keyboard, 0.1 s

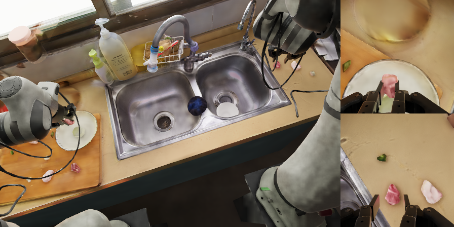R 387 763 613, 6 98 19, 96 0 -27, 43. L -521 737 359, -14 97 18, 77 -1 64, 21. Camera 807, -11 89 44, 99 12 0

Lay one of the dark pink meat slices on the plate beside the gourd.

R> f2 w1 q1 L> a1 f3 w1 x21
